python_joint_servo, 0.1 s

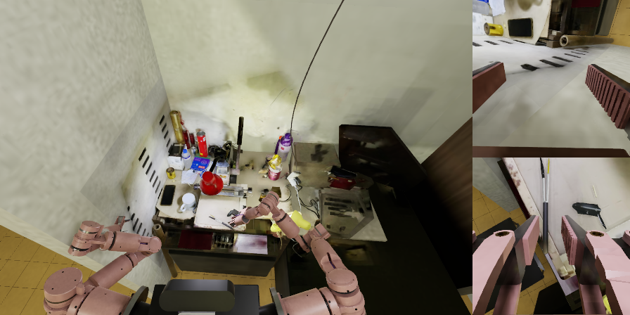R joints -47 81 66 -95 42 94 -7, 421 -69 87, 24 42 -88, 86 -51 -1, 24. L joints 25 110 39 140 -127 133 158, 328 444 177, 55 1 -83, -83 -1 -55, 81. Camera -75 -69 1186, 66 -2 -75, 0 -100 2
right.servo_j([-0.829, 1.409, 1.146, -1.666, 0.729, 1.639, -0.117])
right.gripper.move(0.024)
left.servo_j([0.434, 1.912, 0.687, 2.448, -2.225, 2.320, 2.756])
left.gripper.move(0.081)

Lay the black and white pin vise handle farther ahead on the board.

right.servo_j([-0.854, 1.453, 1.109, -1.602, 0.678, 1.561, -0.137])
right.gripper.move(0.023)
